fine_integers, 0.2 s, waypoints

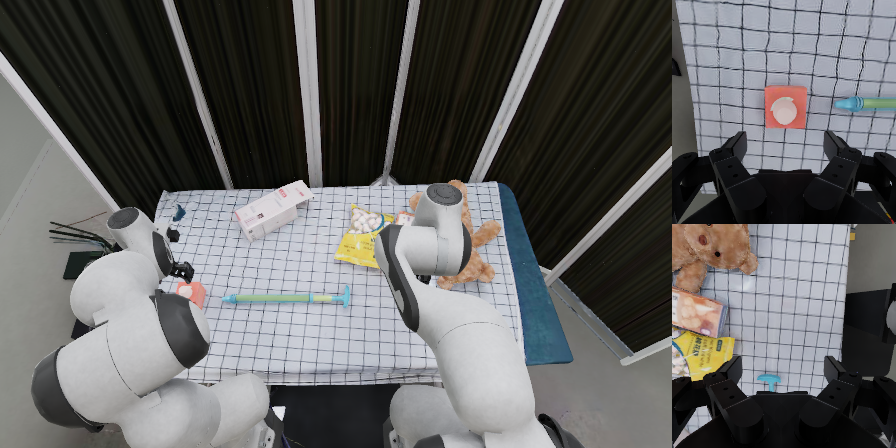R 363 -221 293, 0 0 -100, -100 -1 0, 84. L 387 468 177, 1 0 -100, 1 -100 0, 78. Camera -103 -13 1211, 56 0 -83, 0 -100 0
36261,-22057,29332,22374,-22042,-25,8372,38664,46762,17657,-31375,-151,-113,7751

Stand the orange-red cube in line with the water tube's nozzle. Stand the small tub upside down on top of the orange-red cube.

36260,-22054,29322,22371,-22042,-30,8363,37626,46860,21564,-31389,-164,1,8451
